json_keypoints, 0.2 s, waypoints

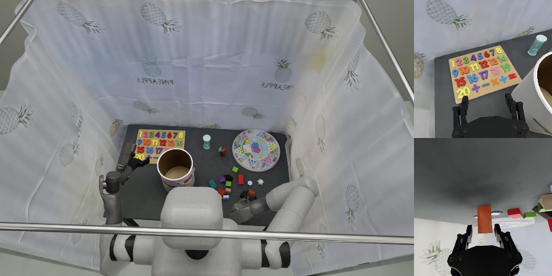R 346 -249 55, 61 -35 -71, 50 86 0, 44. L 471 329 211, 79 -20 -58, -25 -97 -1, 72. Camera -121 -33 1366, 53 2 -85, 4 -100 0
{"right": {"points": [273.4, -206.3, 140.0, 330.3, -276.6, 54.8, 362.6, -221.1, 54.8]}, "left": {"points": [375.8, 352.8, 280.3, 459.4, 284.4, 210.5, 482.3, 373.9, 211.4]}}

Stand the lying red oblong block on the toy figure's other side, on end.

{"right": {"points": [273.3, -201.6, 161.5, 334.4, -269.8, 77.5, 364.0, -212.4, 77.2]}}
